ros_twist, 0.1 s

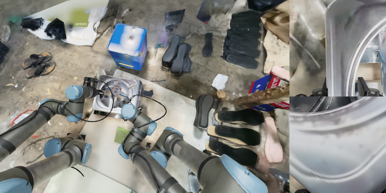R 262 -126 77, 7 6 -100, 66 -75 0, 77. L 397 144 100, 30 -1 -96, -7 -100 -1, 46. Camera 190 -261 980, 22 8 -97, 11 -99 -5

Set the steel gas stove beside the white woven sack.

right_twist: {linear: {x: -0.001, y: 0.003, z: 0.017}, angular: {x: 0.00, y: 0.00, z: 0.00}}
right_gripper: {position: 0.044}
left_twist: {linear: {x: 0.000, y: 0.000, z: 0.000}, angular: {x: 0.00, y: 0.00, z: 0.00}}
left_gripper: {position: 0.023}
